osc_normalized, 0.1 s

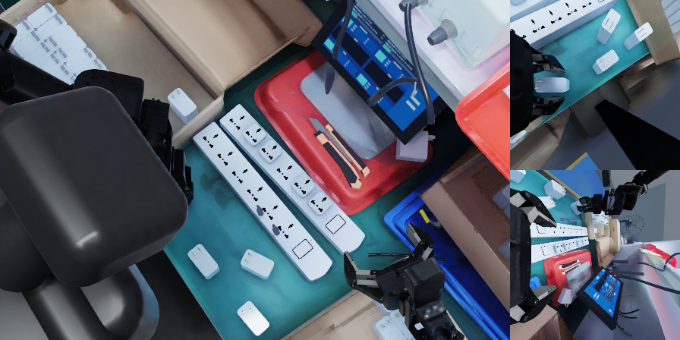R 389 -153 168, 17 91 -38, 98 -19 0, 107. L 149 119 54, -17 -26 -95, -84 55 0, 52. Camera 128 -190 1200, 15 22 -96, 82 -57 0

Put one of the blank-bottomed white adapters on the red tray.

[0.000, 0.000, 0.000, 0.000, 0.000, 0.000, -1.00, 0.001, -0.006, -0.028, 0.000, 0.000, 0.000, 0.06]
